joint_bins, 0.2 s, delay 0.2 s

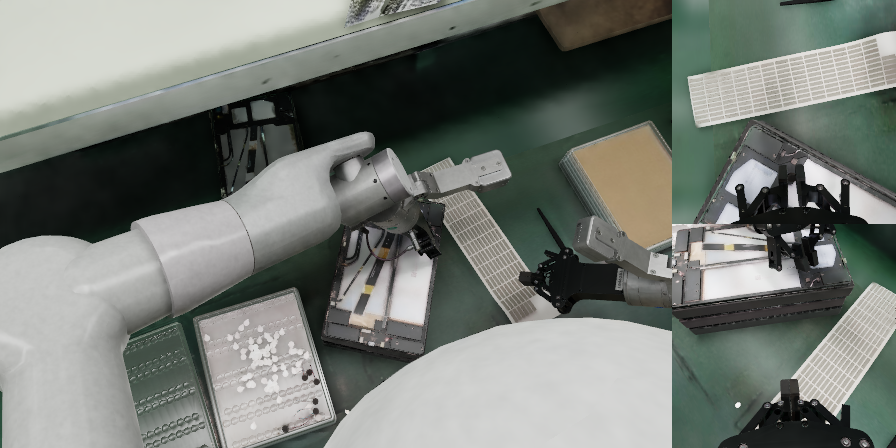R joints -59 38 32 -117 17 5 54, 229 -290 109, 47 61 -64, 79 -61 0, 0. L joints -81 -1 108 -76 -70 43 -15, 351 -182 106, 0 -43 -90, -100 1 -1, 7. Camera 118 51 905, 34 -13 -93, -35 -94 0

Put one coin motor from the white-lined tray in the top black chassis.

128 128 128 128 128 128 128 0 130 126 129 131 129 126 127 0
